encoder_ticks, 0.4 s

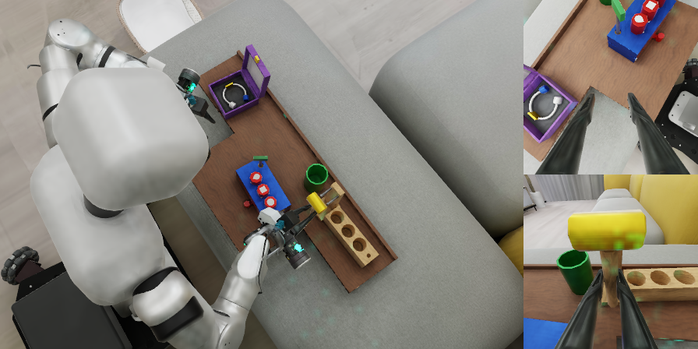R joints -13 -25 32 -9 25 -30 5, 321 -132 142, 99 8 -15, 8 -100 -2, 13. L joints -47 80 -69 -38 -60 2 26, 222 141 160, 41 -55 -73, -82 -57 -4, 36. Camera 101 -280 1145, 16 26 -95, 85 -53 0
1904,1766,2414,1946,2327,1707,2100,13,1516,2953,1259,1613,1362,2074,2348,36

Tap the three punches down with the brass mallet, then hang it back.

1825,1795,2409,2041,2350,1745,2103,0,1516,2953,1259,1613,1362,2074,2348,36
